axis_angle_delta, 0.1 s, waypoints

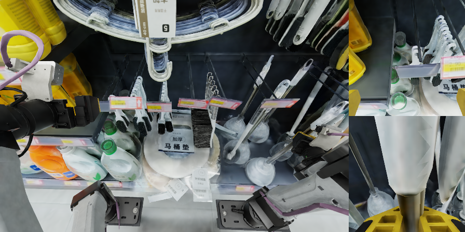R 248 -465 382, 91 -31 -27, -34 -94 -5, 10. L 193 274 598, 84 -2 -55, -1 -100 1, 94. Camera -58 6 862, 63 3 -77, 3 -100 -1

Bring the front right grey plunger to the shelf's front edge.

right position: -3.5 -4.9 1.3; rotation: -0.72 -0.30 0.62 3.8; gripper: 0.0
left position: 0.0 0.0 0.0
